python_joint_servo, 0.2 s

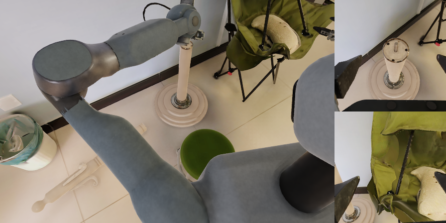R joints -88 20 78 102 69 -34 -30, 541 -442 693, 89 38 -23, 40 -92 1, 101. L joints -53 -56 80 -93 -137 29 -40, 669 41 592, 67 -24 -70, -33 -94 1, 101. Camera -21 238 1147, 51 -8 -86, -16 -99 0
right.servo_j([-1.541, 0.343, 1.358, 1.784, 1.201, -0.586, -0.524])
right.gripper.move(0.101)
left.servo_j([-0.917, -0.983, 1.404, -1.623, -2.394, 0.509, -0.704])
left.gripper.move(0.101)

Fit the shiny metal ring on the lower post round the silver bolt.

left.servo_j([-0.920, -0.981, 1.411, -1.629, -2.395, 0.511, -0.705])
